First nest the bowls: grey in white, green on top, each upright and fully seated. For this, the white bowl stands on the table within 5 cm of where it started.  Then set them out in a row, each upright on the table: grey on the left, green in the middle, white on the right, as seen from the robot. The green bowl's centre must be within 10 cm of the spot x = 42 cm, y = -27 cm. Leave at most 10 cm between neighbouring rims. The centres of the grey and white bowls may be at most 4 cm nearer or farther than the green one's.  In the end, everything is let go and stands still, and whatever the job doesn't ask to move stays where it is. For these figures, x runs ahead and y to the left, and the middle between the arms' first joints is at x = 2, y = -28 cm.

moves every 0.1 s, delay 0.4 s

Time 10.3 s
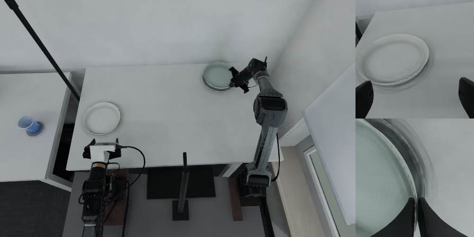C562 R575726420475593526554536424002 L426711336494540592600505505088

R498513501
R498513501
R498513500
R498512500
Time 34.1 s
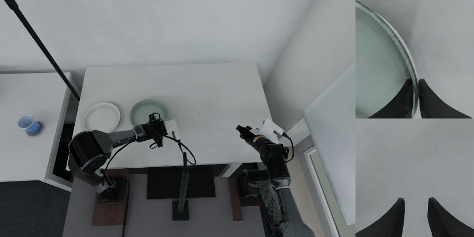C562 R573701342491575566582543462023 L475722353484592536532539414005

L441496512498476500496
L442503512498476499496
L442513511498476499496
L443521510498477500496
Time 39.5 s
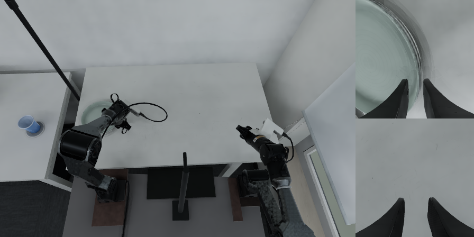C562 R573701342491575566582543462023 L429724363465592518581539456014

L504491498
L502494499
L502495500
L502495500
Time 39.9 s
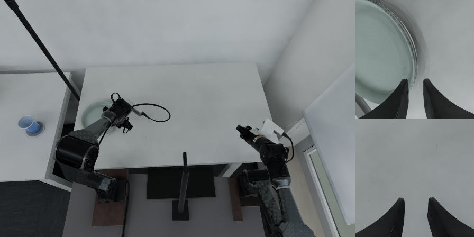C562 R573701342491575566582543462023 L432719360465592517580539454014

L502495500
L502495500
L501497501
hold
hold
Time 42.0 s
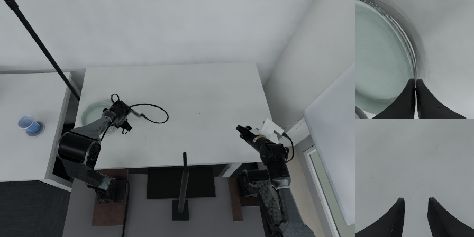C562 R573701342491575566582543462023 L430725362466593517580538453000

hold
hold
hold
hold
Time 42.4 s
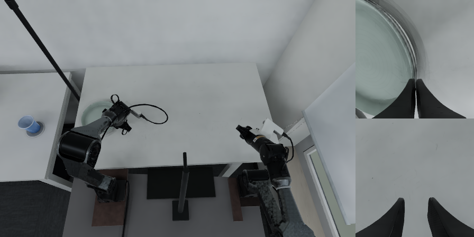C562 R573701342491575566582543462023 L429727362466592517580538453000

L500501500
L499502500
L499502501
L499502501
L499502501
L499502501
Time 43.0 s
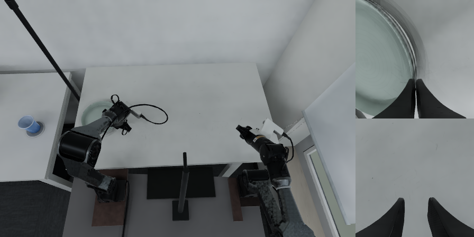C562 R573701342491575566582543462023 L429727362466592517580538453000

L498502501
L498502501
L498502500
L498502500
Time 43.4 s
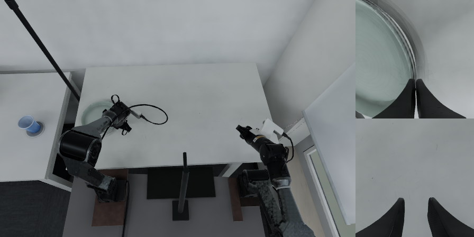C562 R573701342491575566582543462023 L429728362466592517579538453000

L498502501
L498502501
L499502501
L499502501
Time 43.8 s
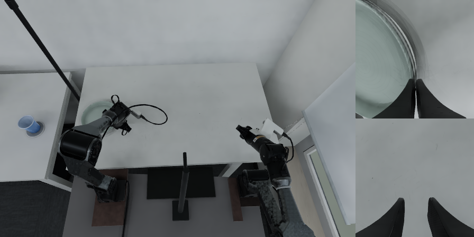C562 R573701342491575566582543462023 L428728362466592517579538453000

L498502500
L498503500
L500500500
hold
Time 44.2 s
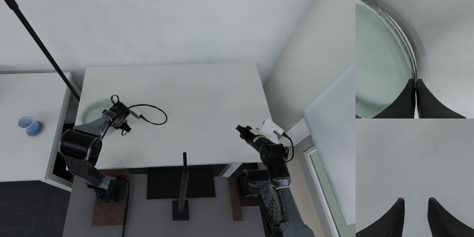C562 R573701342491575566582543462023 L428729362466592517579538453000

hold
hold
L500500501500500500514
L500500501500500500510
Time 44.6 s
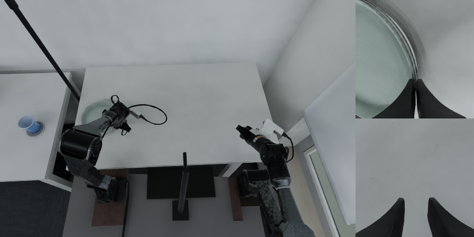C562 R573701342491575566582543462023 L428729362466592517579538453000

L501500501500500500507
hold
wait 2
L499500502
L498501503
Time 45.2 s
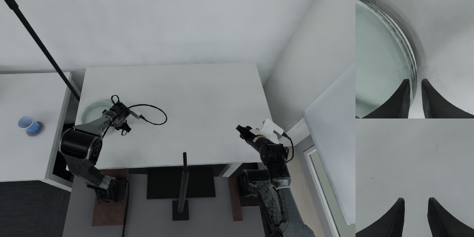C562 R573701342491575566582543462023 L428730362466592517579538453011

L498500502
L498500502
L499499502
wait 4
L500499501501501500490
L500500501501501500489
hold
hold
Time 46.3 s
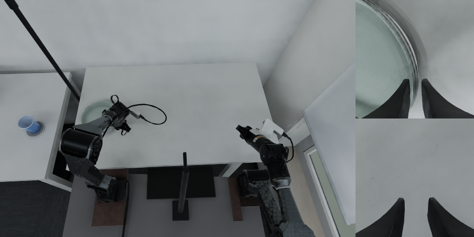C562 R573701342491575566582543462023 L427730362466592517580538453011

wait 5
L500496499
L500493499
L500484499
L500476500
L500470500
L501468501
L501476501
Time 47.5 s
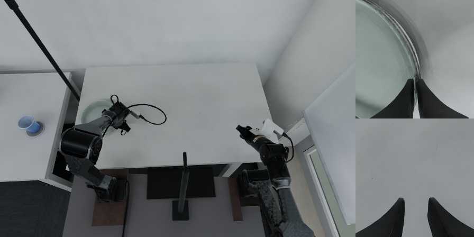C562 R573701342491575566582543462023 L427728363466592518579539452002

L500485500
L500492500
L501493501
L501493501
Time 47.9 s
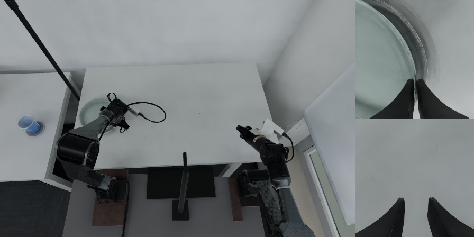C562 R573701342491575566582543462023 L427721363466592518579539452002

L501493501
L500495501
L500497501
hold
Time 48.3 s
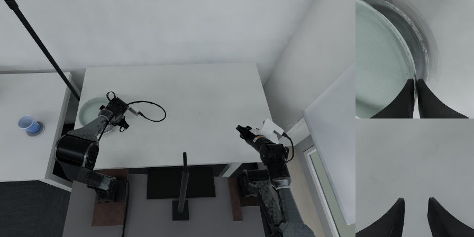C562 R573701342491575566582543462023 L427721363466592517579538452002

hold
hold
hold
L513495499501504499499
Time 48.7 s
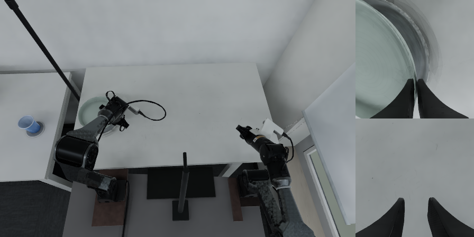C562 R573701342491575566582543462023 L427720363466592517579538452002

L526490498501509499499
L548486496500517500499
L564485495500523500499
L573489493500526500499
L575494492500527500499
L575502492500527500499
L575510492499527501499
